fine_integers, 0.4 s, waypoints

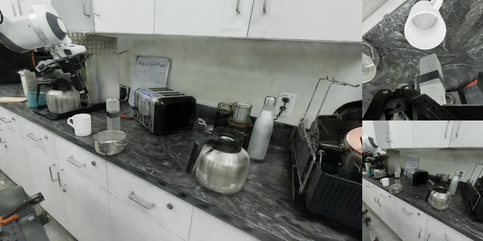R 466 343 169, 30 -14 -95, 43 90 0, 82. Camera 128 -471 379, 74 58 -35, 64 -76 9
46581,34286,16900,6162,27471,-1009,8207

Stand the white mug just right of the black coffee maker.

41470,33252,12099,6781,27504,-1084,8794
